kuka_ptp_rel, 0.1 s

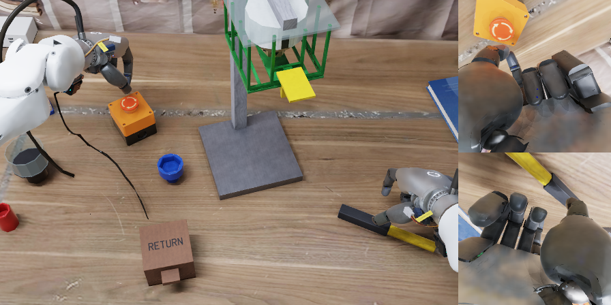R joints -47 -69 -39 -125 -13 -40 11, 517 -235 59, 9 23 -97, -92 38 0, 49, tips -54 -131 241, -53 -193 240, -11 -127 172, 11 -127 167, 23 -134 139. L joints 1 42 59 -68 25 9 -25, 733 258 124, 0 0 -100, 97 23 0, 0, tips -61 160 214, -64 166 216, -32 148 128, -13 150 125, 2 166 111. Camera -5 -6 892, 60 6 -80, 7 -100 -2

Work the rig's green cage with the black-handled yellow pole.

R: PTP_REL {A1 0.33, A2 -0.12, A3 -0.49, A4 -0.02, A5 -0.36, A6 0.09, A7 0.37}
R: GRIP(47.4)
